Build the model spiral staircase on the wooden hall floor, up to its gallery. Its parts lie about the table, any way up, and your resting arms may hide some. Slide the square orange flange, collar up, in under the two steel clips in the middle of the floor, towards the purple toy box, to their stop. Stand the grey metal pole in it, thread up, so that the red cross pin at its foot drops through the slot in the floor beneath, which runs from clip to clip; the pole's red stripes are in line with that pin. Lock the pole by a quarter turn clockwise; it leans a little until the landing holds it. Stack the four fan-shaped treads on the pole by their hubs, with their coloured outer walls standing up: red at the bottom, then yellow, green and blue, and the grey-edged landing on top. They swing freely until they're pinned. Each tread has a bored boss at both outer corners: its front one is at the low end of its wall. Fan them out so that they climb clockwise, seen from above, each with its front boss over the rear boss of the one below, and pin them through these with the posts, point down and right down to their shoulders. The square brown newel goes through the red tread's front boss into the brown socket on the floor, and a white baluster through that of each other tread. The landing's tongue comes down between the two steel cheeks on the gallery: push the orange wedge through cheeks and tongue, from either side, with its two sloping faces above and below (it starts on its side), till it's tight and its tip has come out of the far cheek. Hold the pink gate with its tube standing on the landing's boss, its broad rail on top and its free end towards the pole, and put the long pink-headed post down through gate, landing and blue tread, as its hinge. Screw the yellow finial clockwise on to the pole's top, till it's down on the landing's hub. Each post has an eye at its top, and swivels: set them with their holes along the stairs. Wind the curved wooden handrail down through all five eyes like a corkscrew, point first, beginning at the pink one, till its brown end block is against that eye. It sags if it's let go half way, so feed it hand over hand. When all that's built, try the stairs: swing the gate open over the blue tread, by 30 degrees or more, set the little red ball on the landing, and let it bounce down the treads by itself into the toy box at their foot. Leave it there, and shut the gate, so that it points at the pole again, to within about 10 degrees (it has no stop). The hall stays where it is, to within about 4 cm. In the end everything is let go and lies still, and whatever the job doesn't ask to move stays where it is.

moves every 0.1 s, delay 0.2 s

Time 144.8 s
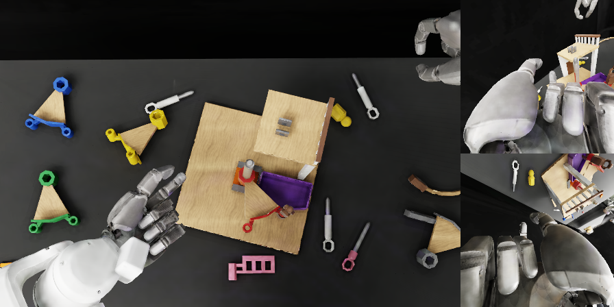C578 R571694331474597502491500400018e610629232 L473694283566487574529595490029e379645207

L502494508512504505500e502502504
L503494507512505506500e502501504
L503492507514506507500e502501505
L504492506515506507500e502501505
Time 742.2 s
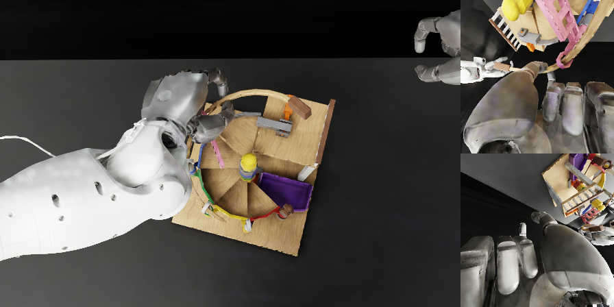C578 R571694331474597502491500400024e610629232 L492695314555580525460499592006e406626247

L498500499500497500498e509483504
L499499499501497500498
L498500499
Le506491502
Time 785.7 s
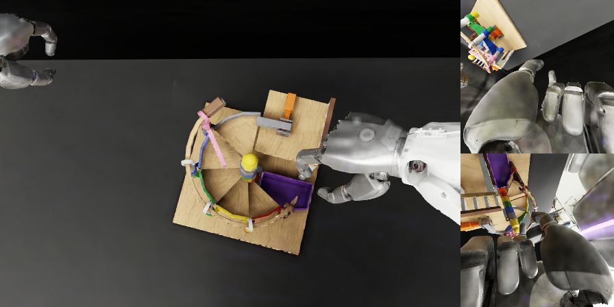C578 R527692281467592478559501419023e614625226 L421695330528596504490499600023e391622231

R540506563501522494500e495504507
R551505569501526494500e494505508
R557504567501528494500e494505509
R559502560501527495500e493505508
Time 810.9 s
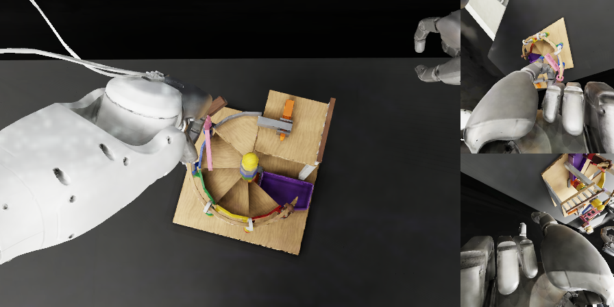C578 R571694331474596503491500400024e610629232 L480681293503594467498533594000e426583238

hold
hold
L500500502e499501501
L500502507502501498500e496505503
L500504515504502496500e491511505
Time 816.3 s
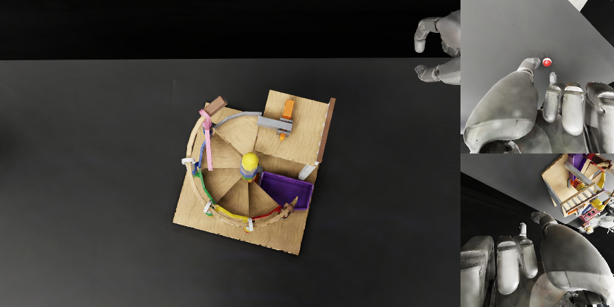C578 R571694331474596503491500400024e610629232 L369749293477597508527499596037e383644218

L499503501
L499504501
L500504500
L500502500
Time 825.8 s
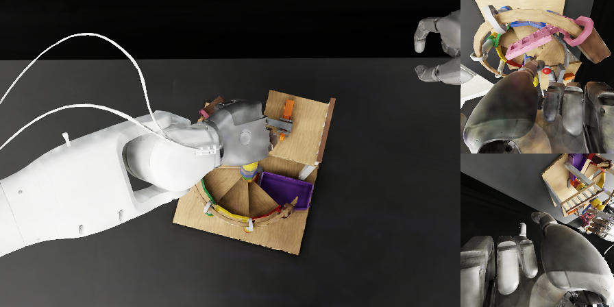C578 R571694331474596503491500400024e610629232 L501705300506596529587481545017e408636248

L501504500
L501503501
L500503501
L500504501
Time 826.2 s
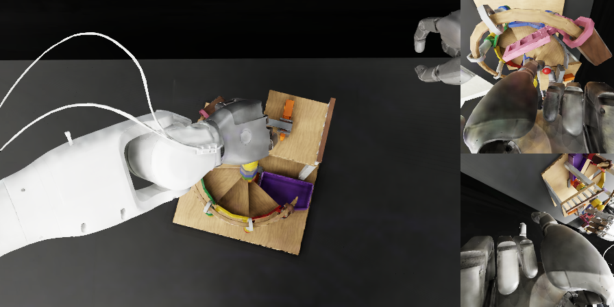C578 R571694331474596503491500400024e610629232 L501706301506596529587481545017e409636248

L500503500
L501502500
L501503501
L500503501
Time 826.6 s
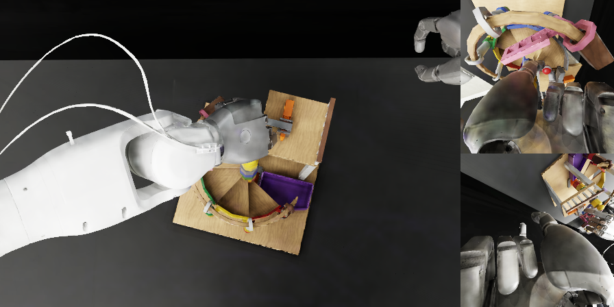C578 R571694331474596503491500400024e610629232 L501707301506596529587481545017e409636249

Le502495502
Le502495502
hold
hold
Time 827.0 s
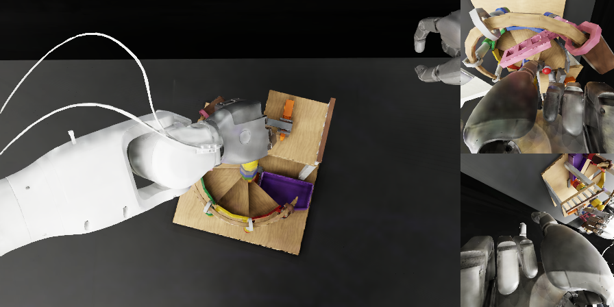C578 R571694331474596503491500400024e610629232 L501708301506596529587481545017e409636249

hold
L501500500500499500508
hold
hold
hold
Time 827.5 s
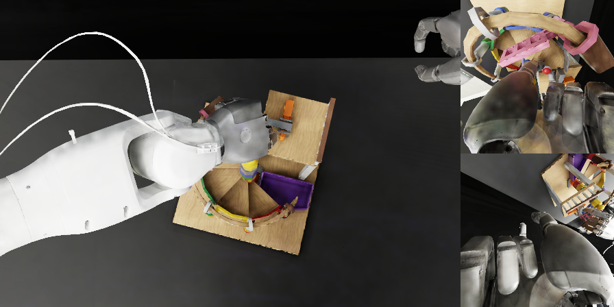C578 R571694331474596503491500400024e610629232 L501708302505596529587481546017e410635249

hold
L500500499500500500514
L500500500500500500512
L500500500500500500505
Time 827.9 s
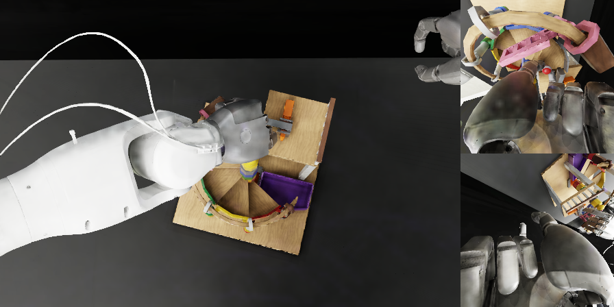C578 R571694331474596503491500400024e610629232 L501708301505596529587481546019e410635249

hold
hold
hold
hold
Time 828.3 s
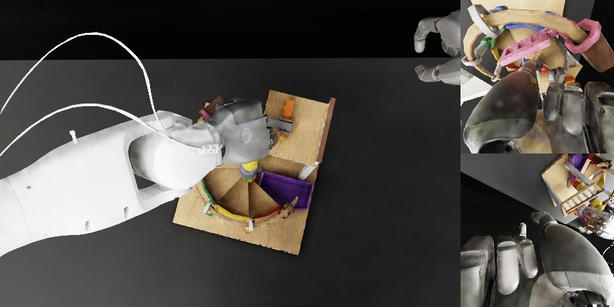C578 R571694331474596503491500400024e610629232 L501708301505596529587481546024e409635249

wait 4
L500499500
hold
L499491498
L499483495
L499480494
L499479494
L499482495
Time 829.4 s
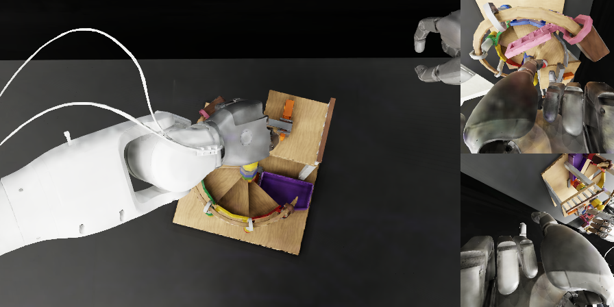C578 R571694331474596503491500400024e610629232 L501702299505596529587481546024e408633248

L499486496
L500492498
L500498500
hold
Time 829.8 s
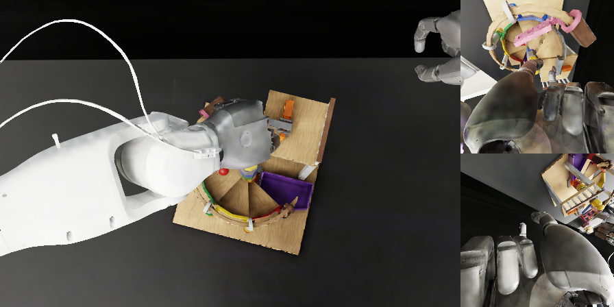C578 R571694331474596503491500400024e610629232 L501696298505596529587481546024e406630247

hold
hold
hold
hold
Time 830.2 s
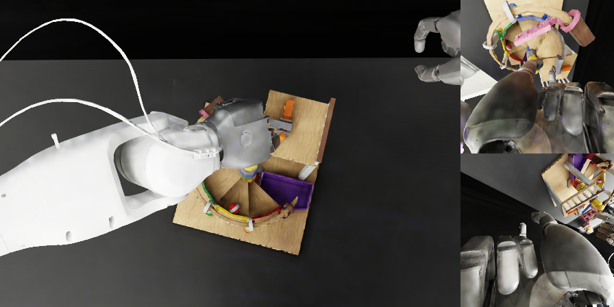C578 R571694331474596503491500400024e610629232 L501696298505596529587481546024e406630247

hold
hold
hold
hold
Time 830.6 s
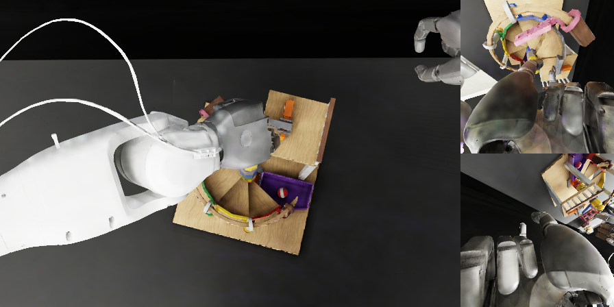C578 R571694331474596503491500400024e610629232 L501696298505596529587481546024e406630247

hold
hold
hold
hold
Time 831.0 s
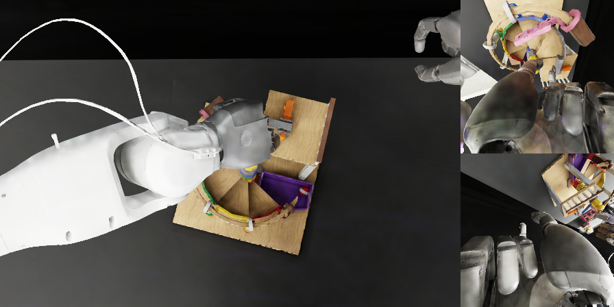C578 R571694331474596503491500400024e610629232 L501696298505596529587481546024e406630246

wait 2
L495493500
L491487500
L483476500500500500483
L476467500500500500483
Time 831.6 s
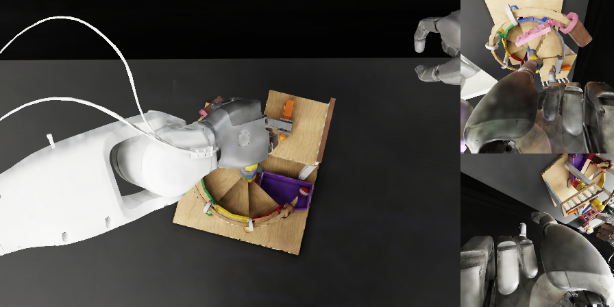C578 R571694331474596503491500400024e610629232 L499694298505596529587481546024e403629245

L481473501500500500488
L488482501
L494491500
L498498500
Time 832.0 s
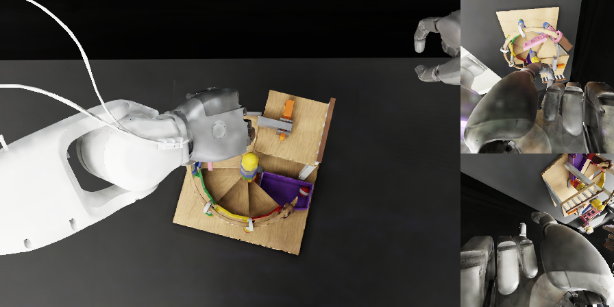C578 R571694331474596503491500400024e610629232 L491683298506596528587481545000e398625240

hold
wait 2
L502502498499498497500e498503498
L506507493497495489500e493512494
L510512489493490480500e488522488
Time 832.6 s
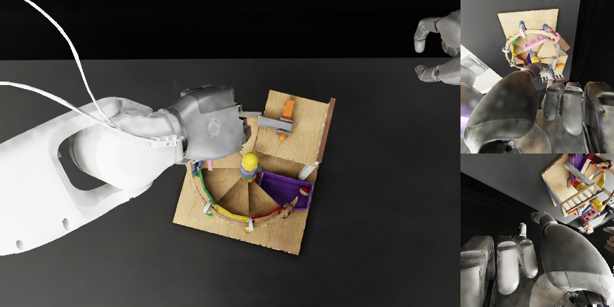C578 R571694331474596503491500400024e610629232 L491682297507596528586480547000e396626238

L507515487489483473500e484528483
L500515489487476471500e482529476
L490516492485471472500e482528472
L481518494485469475500e483523470
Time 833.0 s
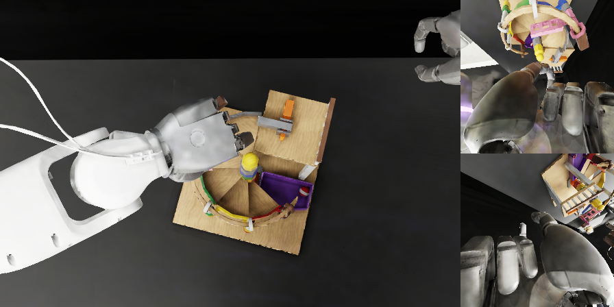C578 R571694331474596503491500400024e610629232 L494688293537591520559460570000e391635232

L474520496485471480500e486516472
L475518496487476486500e489511477
L483512497492485493500e494506486
L493505498497495497500e498501495
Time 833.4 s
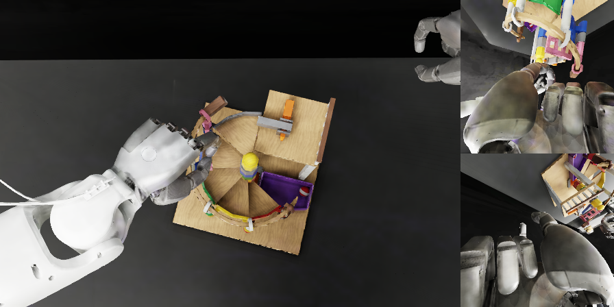C578 R571694331474596503491500400024e610629232 L484695290556580522511467594000e385643222

hold
hold
hold
hold
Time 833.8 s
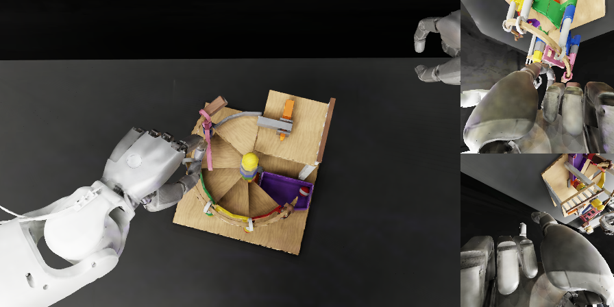C578 R571694331474596503491500400024e610629232 L482697290557579522506469595000e384644219

L501501500
L501503500
L500504501
L500504501
L501504500
L501504500
L500503500
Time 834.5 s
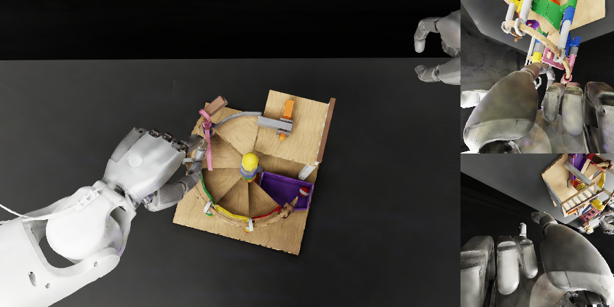C578 R571694331474596503491500400024e610629232 L482698290557579522506469595000e384644220

L500503500
L501504500
L501504500500499501500
L500504500
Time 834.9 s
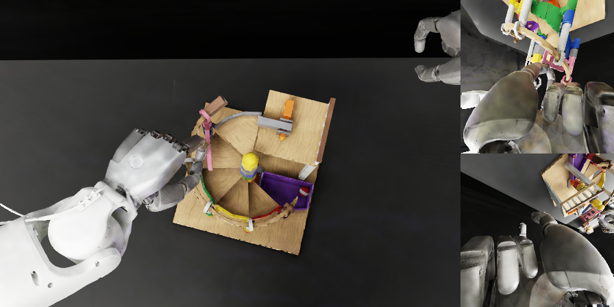C578 R571694331474596503491500400024e610629232 L483700290556579523506469595000e385645220

L501504500
L501504500
L500504500
L500503501
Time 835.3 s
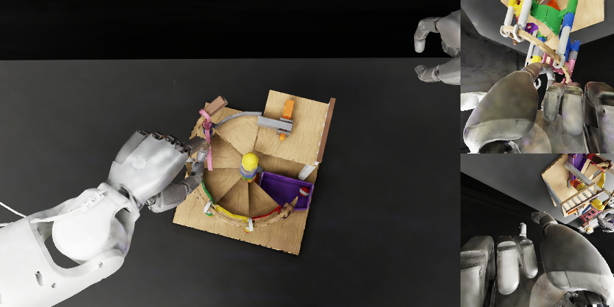C578 R571694331474596503491500400024e610629232 L483701290556580523506469595000e385646221

L501501501
L503501500
L503502500
L503501500
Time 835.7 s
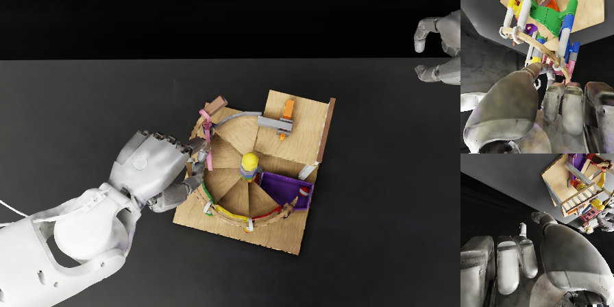C578 R571694331474596503491500400024e610629232 L483702290556580523506469595000e386646221

L503501501
L504502501
L504501500
L503501500
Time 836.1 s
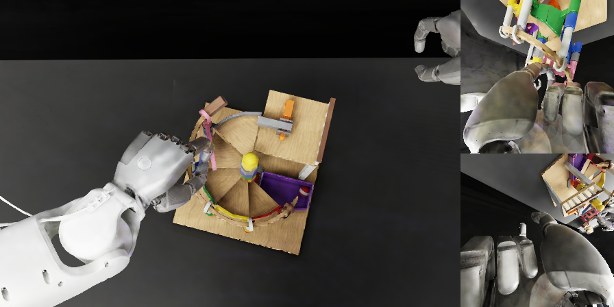C578 R571694331474596503491500400024e610629232 L485703290556580523506469595000e386647223

L503502501
L503502501
L503501500
L503501500
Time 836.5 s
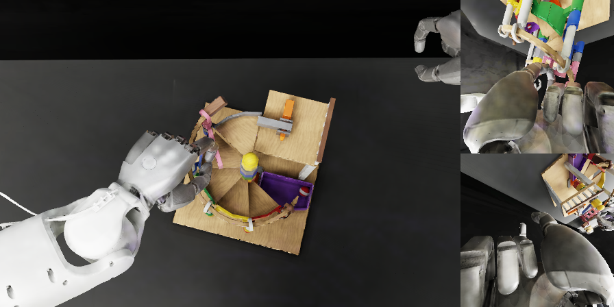C578 R571694331474596503491500400024e610629232 L486703290556580523505469595000e387647224

L504502500
L503502500
L503502500
L503502501
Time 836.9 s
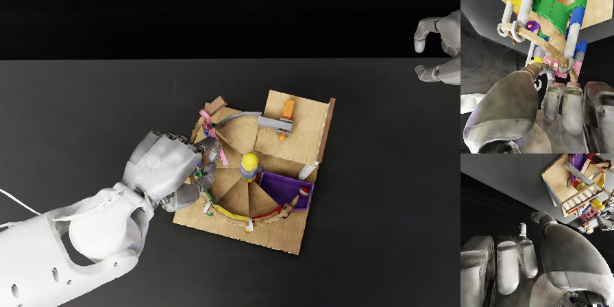C578 R571694331474596503491500400024e610629232 L488703291556580523505469595000e388648225

L503502500
L503502500
L503502500
L503501500
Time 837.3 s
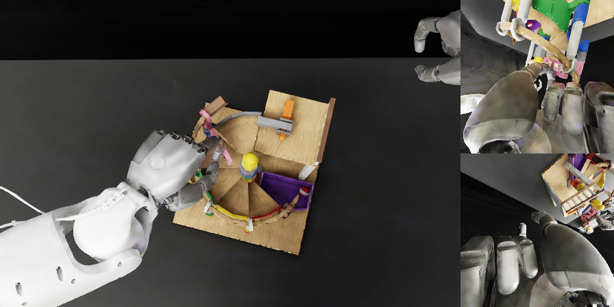C578 R571694331474596503491500400024e610629232 L489703291556579523505469595000e389648226

L503501501
L503501501
L503501501e502506500
L503501501e502507500
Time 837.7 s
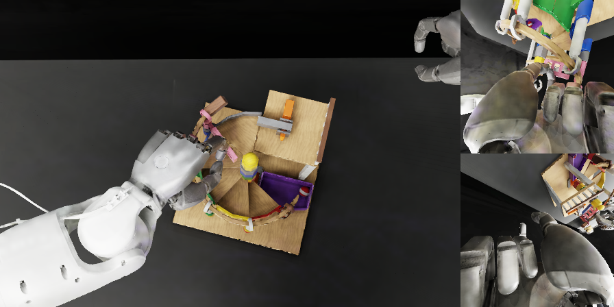C578 R571694331474596503491500400024e610629232 L491704291556580523505469595000e390649227

L503502500
L504501501
L504500501
L503500501
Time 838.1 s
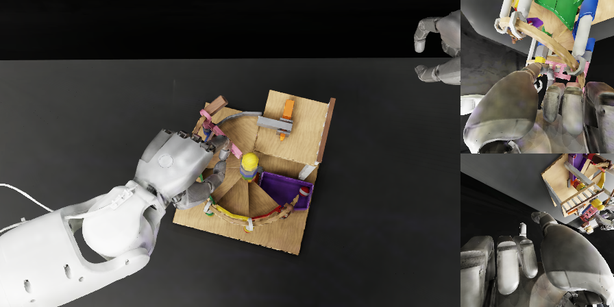C578 R571694331474596503491500400024e610629232 L492704291556580523505469595000e390650227

L503500502
L503500502
L503500501
L503501501
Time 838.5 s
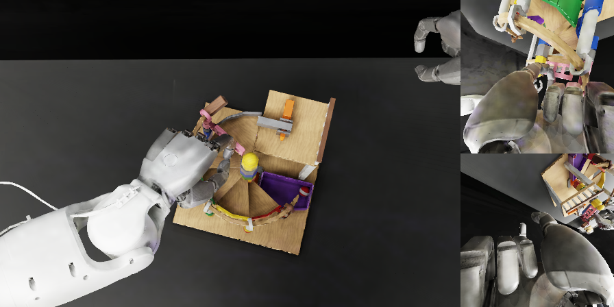C578 R571694331474596503491500400024e610629232 L494704292556580523506469595000e391651228

L503501502
hold
hold
hold
